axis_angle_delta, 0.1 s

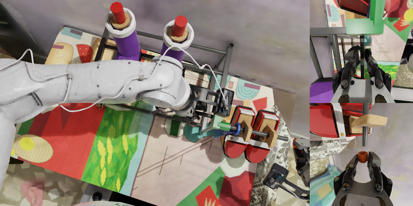R 381 -374 252, 79 28 -55, 54 11 83, 29. L 392 -84 210, 3 -47 -88, -100 -5 0, 12. Camera 221 -5 960, 21 7 -98, 30 -95 0

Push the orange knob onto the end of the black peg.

right position: 0.6 0.1 0.1; rotation: 0.48 -0.88 0.01 1.2; gripper: 0.0
left position: 0.0 0.0 0.0; rotation: -0.06 -0.99 0.09 0.1; gripper: 0.0
